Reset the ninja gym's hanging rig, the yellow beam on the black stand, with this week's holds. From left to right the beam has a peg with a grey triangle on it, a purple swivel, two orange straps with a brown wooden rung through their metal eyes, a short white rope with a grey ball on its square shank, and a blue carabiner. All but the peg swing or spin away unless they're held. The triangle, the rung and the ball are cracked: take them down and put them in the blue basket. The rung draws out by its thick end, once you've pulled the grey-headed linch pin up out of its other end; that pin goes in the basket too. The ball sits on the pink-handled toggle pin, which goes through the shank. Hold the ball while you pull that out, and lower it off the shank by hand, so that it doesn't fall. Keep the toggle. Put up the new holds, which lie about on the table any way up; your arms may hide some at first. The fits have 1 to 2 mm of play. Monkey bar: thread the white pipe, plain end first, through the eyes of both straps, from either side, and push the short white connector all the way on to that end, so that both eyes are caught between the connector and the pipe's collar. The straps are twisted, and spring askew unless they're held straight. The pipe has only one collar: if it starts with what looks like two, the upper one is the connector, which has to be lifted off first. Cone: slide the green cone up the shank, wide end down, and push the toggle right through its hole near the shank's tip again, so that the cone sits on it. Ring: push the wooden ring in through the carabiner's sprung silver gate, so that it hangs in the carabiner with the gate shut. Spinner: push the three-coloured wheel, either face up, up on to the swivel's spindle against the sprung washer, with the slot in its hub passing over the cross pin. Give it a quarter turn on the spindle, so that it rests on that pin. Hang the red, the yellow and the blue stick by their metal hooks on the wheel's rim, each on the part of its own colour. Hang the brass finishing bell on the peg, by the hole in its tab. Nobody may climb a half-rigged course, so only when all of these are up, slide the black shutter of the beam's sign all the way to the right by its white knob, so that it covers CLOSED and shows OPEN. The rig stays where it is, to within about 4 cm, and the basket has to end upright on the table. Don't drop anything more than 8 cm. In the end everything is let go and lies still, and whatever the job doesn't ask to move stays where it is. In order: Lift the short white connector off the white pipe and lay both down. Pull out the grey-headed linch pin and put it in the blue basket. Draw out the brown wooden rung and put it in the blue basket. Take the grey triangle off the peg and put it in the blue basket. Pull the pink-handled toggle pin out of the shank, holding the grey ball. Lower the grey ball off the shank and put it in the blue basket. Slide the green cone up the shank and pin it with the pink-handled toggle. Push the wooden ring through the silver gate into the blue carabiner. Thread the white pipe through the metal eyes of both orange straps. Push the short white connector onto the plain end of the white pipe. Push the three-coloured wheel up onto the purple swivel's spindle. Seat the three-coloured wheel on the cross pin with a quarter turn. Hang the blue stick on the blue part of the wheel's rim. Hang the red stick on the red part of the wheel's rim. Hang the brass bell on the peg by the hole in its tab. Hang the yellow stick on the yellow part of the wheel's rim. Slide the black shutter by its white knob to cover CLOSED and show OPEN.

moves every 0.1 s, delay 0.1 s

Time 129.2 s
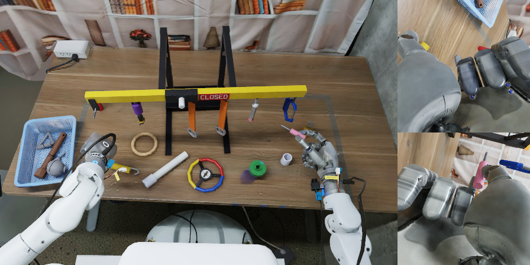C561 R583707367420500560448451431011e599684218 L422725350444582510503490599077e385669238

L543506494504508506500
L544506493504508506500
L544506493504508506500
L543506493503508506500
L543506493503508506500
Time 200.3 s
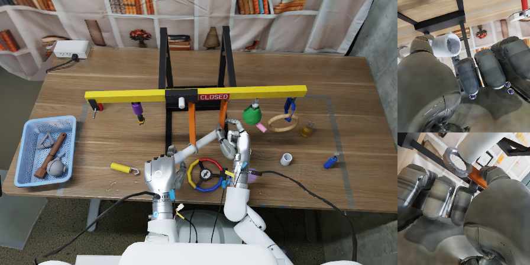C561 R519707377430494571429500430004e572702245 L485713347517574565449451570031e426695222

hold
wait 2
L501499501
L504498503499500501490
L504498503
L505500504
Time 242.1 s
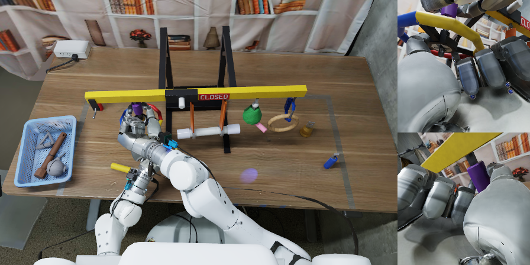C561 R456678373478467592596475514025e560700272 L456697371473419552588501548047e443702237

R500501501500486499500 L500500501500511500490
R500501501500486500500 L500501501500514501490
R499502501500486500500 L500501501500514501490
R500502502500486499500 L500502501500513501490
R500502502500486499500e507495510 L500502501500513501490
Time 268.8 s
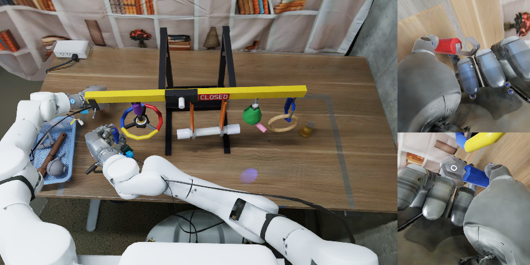C561 R434709367525539589596504471019e538685296 L398744423462571560585500553020e401654309

R498496507
R499497504
hold
hold
hold
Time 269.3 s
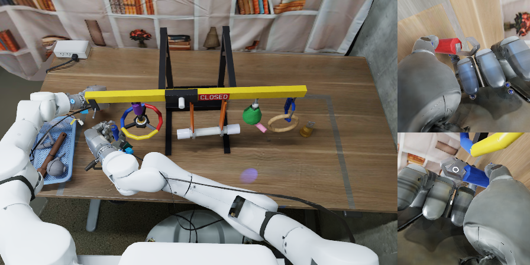C561 R434708368525539589596505471019e538685297 L398744423462571560585500553020e401654309

R505500501
R511500503
R515500504
R513500502
R508499500
R506501500
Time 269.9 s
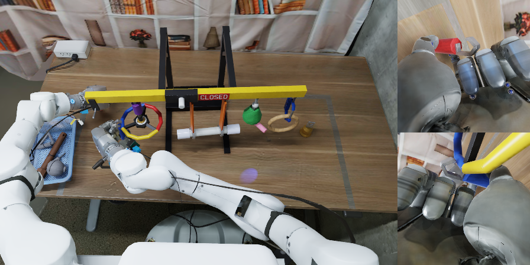C561 R439708370525539589596504471019e542686297 L398744423462571560585500553020e401654309

R506503500
R507505501
R503505500
R501506500
R500507500
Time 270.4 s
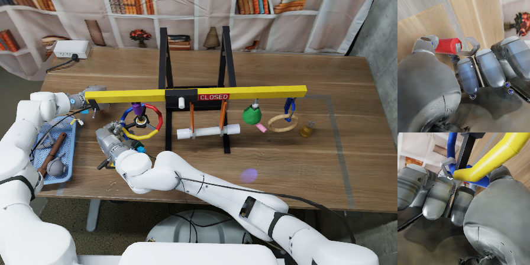C561 R441710370524539589596505471019e544687297 L398744423462571560585500553020e401654309

R501506500
R500503499
hold
hold
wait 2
R500501500500500500540 L501485495
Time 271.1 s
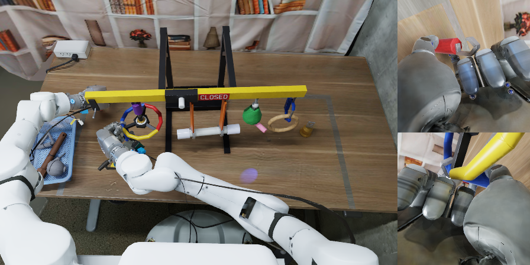C561 R441711370525539589596505471019e545687297 L398744423462571560585500553020e399653307

R500501500500500500540 L501471491
R500501500500500500528 L501475493
R500500500500500500506 L505484484502501500490
L507490471
L504492466
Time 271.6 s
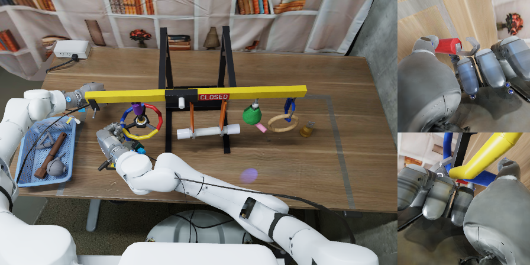C561 R441712370525539589596505471055e544687296 L399735414461570560584500554020e388647295

R498496491 L507492466501501500490
R496492482 L507491465
R492489475 L506493462502501501490
R493490472498500500500 L507493462
R495491469497501500500 L508493461
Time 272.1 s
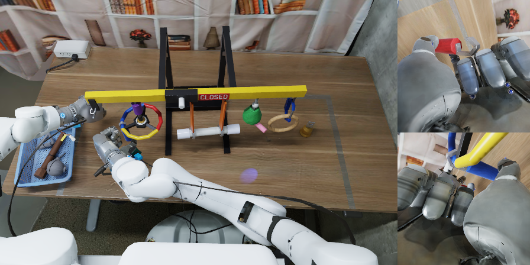C561 R440709362526539588595504470055e543689293 L401731399461568562584499554020e379642280

R495490469496501501500 L506492461501501500490
R504494471495501502500 L506492462
R514496475494502502500 L506489457502500500490e498504449
R520498478494503501500 L505485449e498505438
R523499486495503501500 L509481442503500501490e499516426
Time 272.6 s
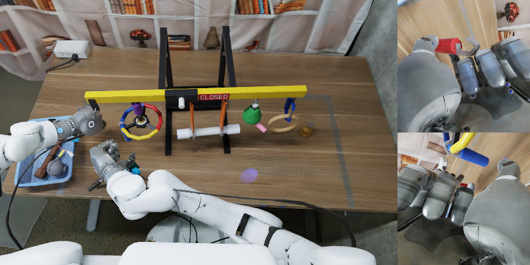C561 R444706349528547583594502467055e542692286 L403730388462568563585498553020e376643267

R527503493496502501500 L512476436504499501490e501524415
R526503499498502501500e512511482 L505473434504497501490e502525412
R528503500498502501500e514511480 L500470433504495502490e504522411
R533506499497502501500 L495467436504494504490e505517413
R535506503498503501500 L494469442504493504490e506510423
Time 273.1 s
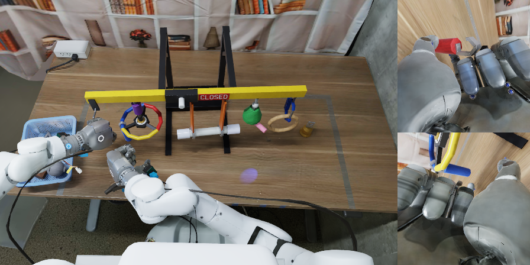C561 R460710347531552579593501463055e550698278 L415725370464566566585494552020e377651249

R535505503498503501500 L505472455504494503490e506505441
R535506502497502501500 L522480472503497501490
R536506503498502501500e522507482 L533487484
R536505504498502501500e521506480 L535490486502500499490
R536506502498502502500 L537490487
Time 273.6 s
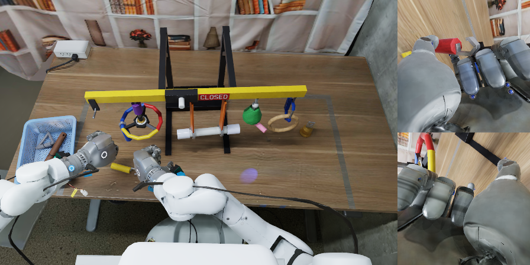C561 R475714347532556576592500461055e561700273 L423717359459563567582494556020e379654233

R537506504498503501500 L539491486502499499490
R522503502 L526495491
R522502503499502501500 L526495491
R529505502 L530493490500499499490
R538506504498503500500 L539490488
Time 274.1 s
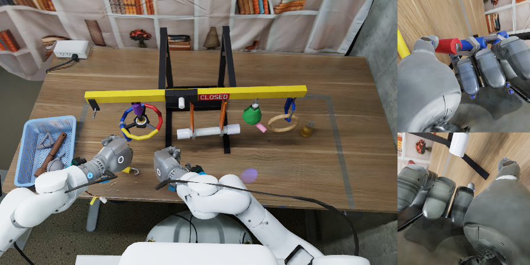C561 R489717348534559574591500458055e572700267 L436714354458562566581492559020e380656232

R536504503498503501500e523498485 L540490487501500498490
R537504504499503501500e524496485 L540490487500499498490
R538506503 L541491486
R523502503 L527494492
R523501502499502500500 L526494493500501499490
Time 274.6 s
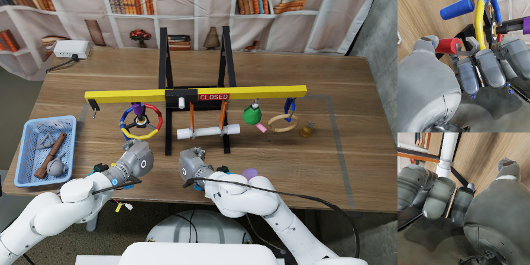C561 R506720349536560571589500455055e586698261 L453710349458563566579490560020e380658238

R529501501 L528493493500498499490e501509520
R539502504499502500500 L537491490e503513525
R539501503500503501500 L535493494499500498490
R539501503 L532494500
R538501501 L528494503499500499490
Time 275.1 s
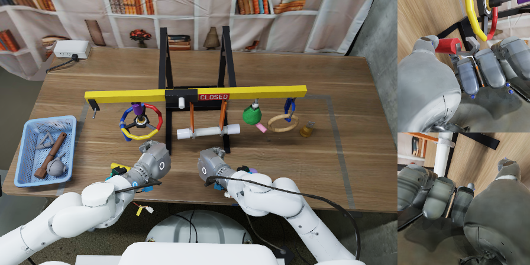C561 R522722349536563569588500453055e597692254 L466707347456564564577489563020e382665249

R538500502500502499500 L525497512498500498490
R539500502 L521498522498500498490
R538499502501502500500e526477481 L515500528498499499490
R538500502e525476480 L511502532497499500490
R538500501501502500500 L508503536497499500490
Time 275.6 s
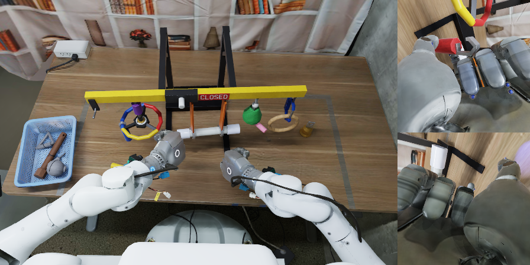C561 R539722349537562569588500452055e609683245 L475707356457568560576491565020e390675264

R540501502501503499500 L505503539498498500490
R526500502 L503502524
R526500501 L501501508
R531501501500501500500
R540502502
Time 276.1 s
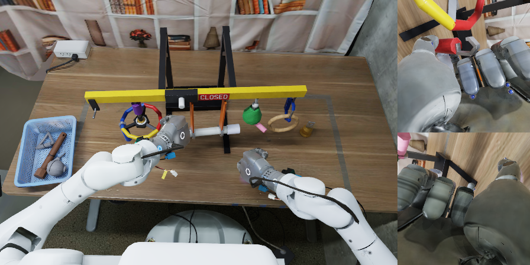C561 R554723349539562568587500450055e615676237 L476708367456569558575492566020e395679273

R541501502500503500500
R541501502
R541501502
R540501503501502499500
R541502504501503499500
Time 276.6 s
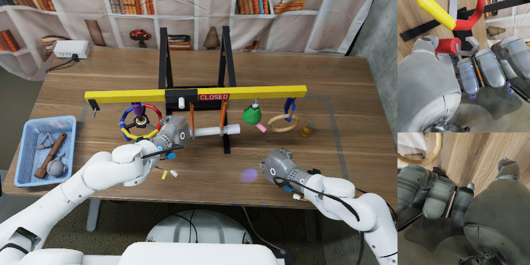C561 R572724350540561568586500449055e618669229 L476708366456569558575492566020e395679273

R536502503
R535505509e506489498
R534507514501501499500e507490505
R529506513
R522509517502500499500
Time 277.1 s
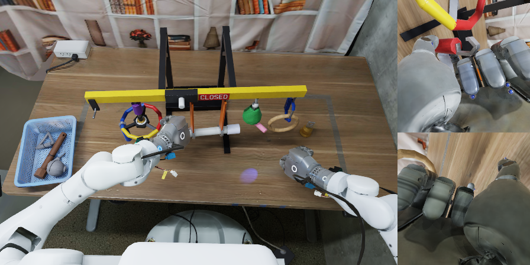C561 R588727354542561568585500447055e620665229 L476708366456569558575492566020e395679273

R521511524503499499500
R517512521
R513513524501499499500
R511514529502498498500
R511515531502499498500
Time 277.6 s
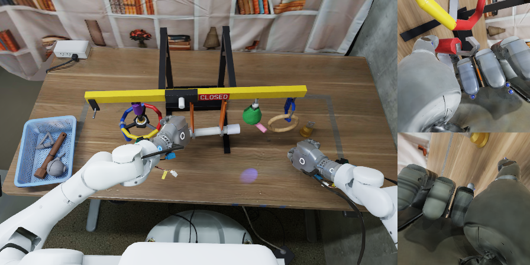C561 R596732366542556571586500449055e621666237 L476708366456569558575492566020e395679273

R510516530502499499500
R509516531502498499500
R509515529502498498500
R506510519
R504508515501500500500
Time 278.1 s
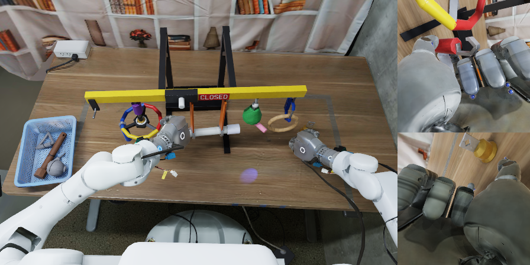C561 R601739380541553574588499452055e621668249 L476708366456569558575492566020e395679273

R504507516502499500500
R504507516e499501515
R503507512e499500513
R503505509500500499500
R502504508
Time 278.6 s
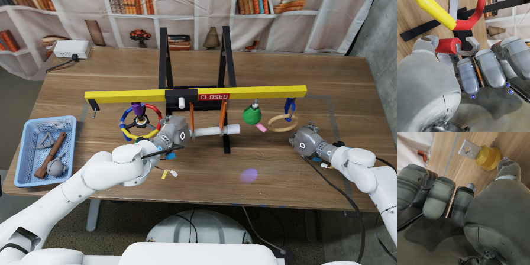C561 R603742386541551576588499453055e620669255 L476708366456569558575492566020e395679273

R501503508501499500500
R501503507
R502503507
R502502507
R501501505
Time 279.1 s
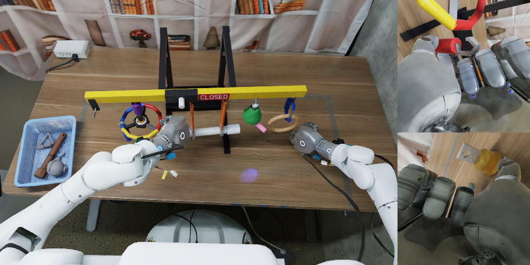C561 R604744389541550576588499453055e620670258 L476708366456569558575492566020e395679273

R500500502
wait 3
L498500502
L495501504
L489501505
L484501505
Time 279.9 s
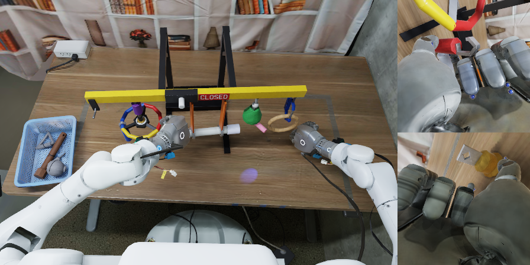C561 R604744390541550576588500453055e619671259 L475708367457569558575492566020e394678273

L485503505
L487505505
L492509504
L495513503
L497510497500507500490
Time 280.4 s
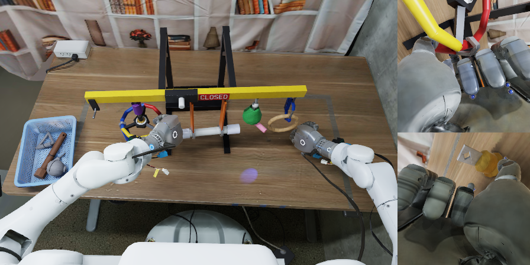C561 R604744390541550576588500453055e619671259 L470711369456569558575492566020e390674270

L497506492499514500490
L493503491499517501490
L492503492500517501490
L491503492500517501490
L490503492499518501490
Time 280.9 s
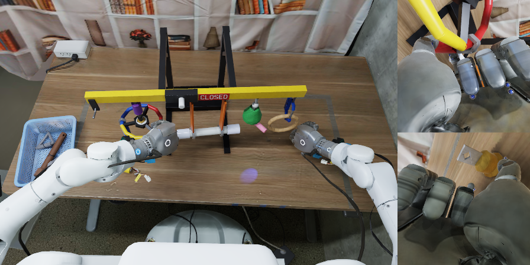C561 R604744390541550576588500453055e619671259 L470712365476569569591491541020e383663266

L489502492499518501490
L488502493500517501490e494488493
L489502494500516501490e498498495
L491501495499513500490
L493500498499510500490
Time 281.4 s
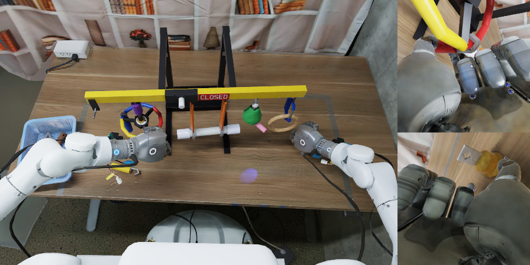C561 R604744390541550576588500453055e619671259 L466712361497569573599492511020e379656264

L492499498500510500490
L492498498500512500490e502505502
L492499498500511500490e503510502
L496497500500505499490
L498498501
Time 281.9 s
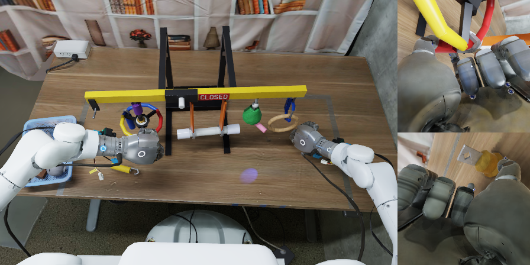C561 R604744390541550576588500453055e619671259 L464712359510569572599492493020e379655265

L499499502
hold
hold
hold
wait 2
L499500501500500500526
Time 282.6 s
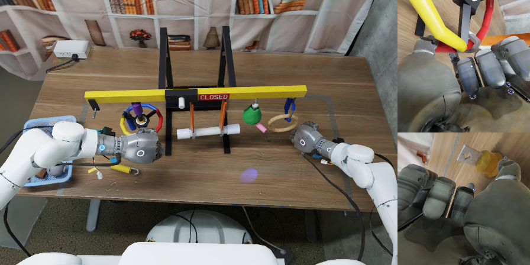C561 R604744390541550576588500453055e619671259 L464712359510569572599492494020e379655265

L499500501500500500526
L499500500500500500518
hold
hold
hold
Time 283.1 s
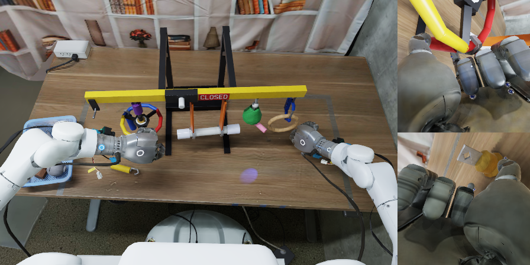C561 R604744390541550576588500453055e619671259 L463712359510569572599492494041e379656263

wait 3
L499490489
L497480477
L496486472498496500500e500507472
L494498472496491500500e505522469
L497506478496489499500
L496510485496490499500
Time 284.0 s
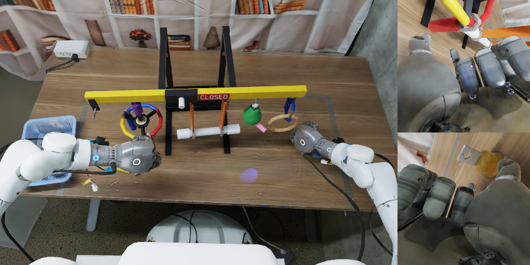C561 R604744390541550576588500453055e619671259 L461709348503572569600492504041e379658253

L496513486495491499500
L497514486495490499500
L496513489495490499500
L495513491495489499500
L493512494495489499500
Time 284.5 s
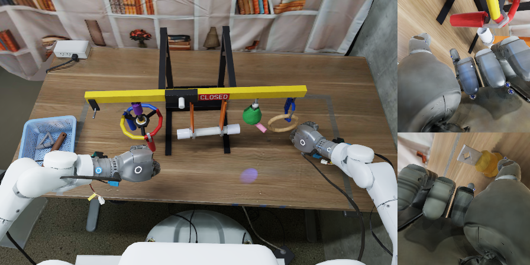C561 R604744390541550576588500453055e619671259 L458715343492578562597491524041e382664245

L494512493495489498500
L492512494495488498500
L492512495494487498500
L491513497493486499500
L489514498493485499500
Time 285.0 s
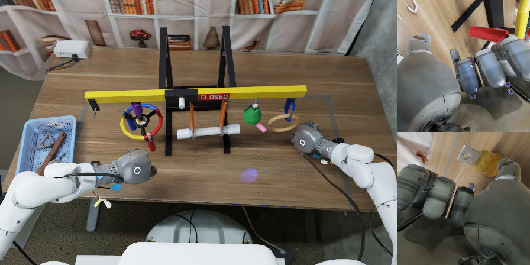C561 R604744390541550576588500453055e619671259 L454721341481584551589493545041e385669239

L488516498492483498500
L488516498491482498500
L487516499492483498500
L488515500492484498500
L489515501492484498500
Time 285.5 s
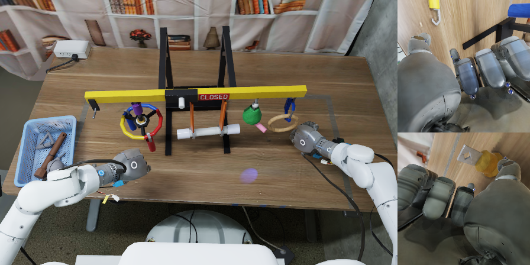C561 R604744390541550576588500453055e619671259 L447728341471591531571499571041e388673236

L489514503493485498500
L490513504493485498500
L489514506493485498500
L491513510494486498500
L491513513494487498500
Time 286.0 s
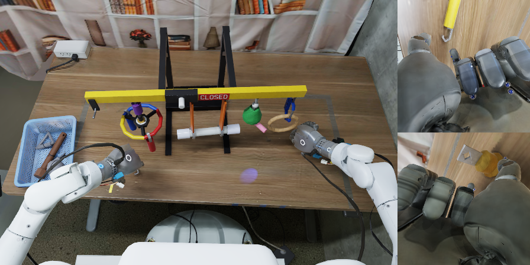C561 R604744390541550576588500453055e619671259 L440735343468594511549507587041e392678238

L492513514494488498500
L492513515494487499500
L494511515495489499500
L498508514496493498500
L498507512497495499500
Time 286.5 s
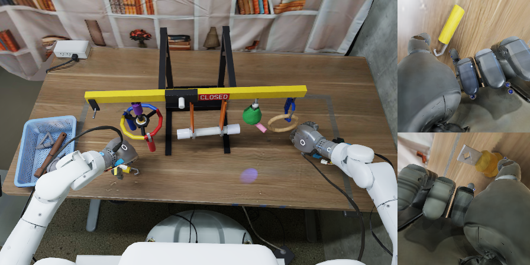C561 R604744390541550576588500453055e619671259 L436741350469595496532514594041e395682245

L498505510498496499500
L499504507498496499500
L499504506498497499500
L500504506499497499500
L499504507499497500500
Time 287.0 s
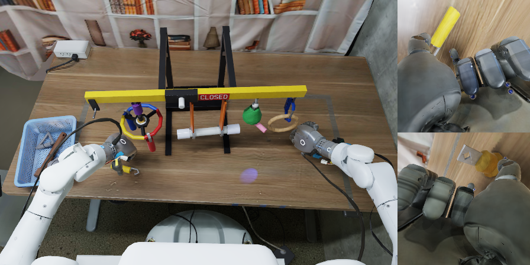C561 R604744390541550576588500453055e619671259 L435743354470595492526517595041e396684250

L499504506498497500500
L500502504
L502501501
L502500500
hold
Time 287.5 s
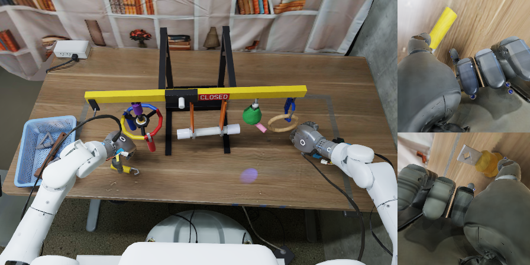C561 R604744390541550576588500453055e619671260 L434744356470595489523518595041e397685250

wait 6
R505504508501493499500 L499505498506501498500
R511508515501486499500 L498509497512501496500
R513508511500491499500 L497508493507501497500
R512508511 L497508493504501498500
R506509511 L497505499506501499500
R506508511 L497508496505500499500
